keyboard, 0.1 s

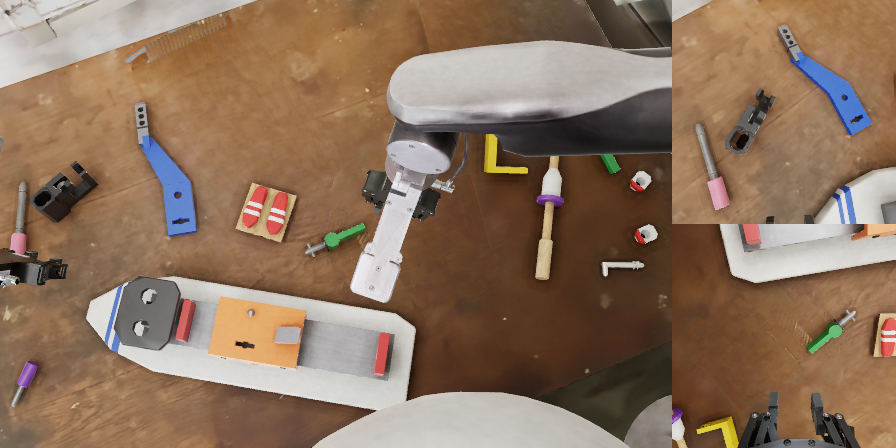R 73 827 262, -5 100 -2, -94 -4 33, 31. L -377 879 206, 20 93 30, 96 -12 -27, 28. Camera 979, 0 96 28, 100 0 0

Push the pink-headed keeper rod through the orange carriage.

L> a12 f8 w3 k1 q3 j1 x1
